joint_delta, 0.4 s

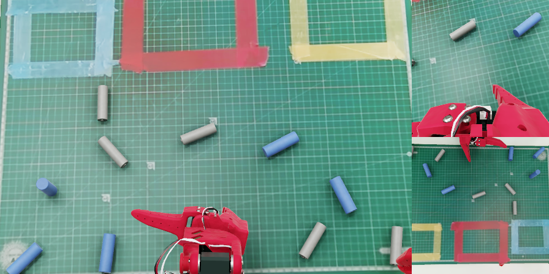R joints 2 -98 78 80 83, 118 4 55, 50 -1 -87, -18 -98 -9, 114. Camera -10 1 871, 26 1 -96, 0 -100 -1

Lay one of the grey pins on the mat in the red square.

R547623426464458450
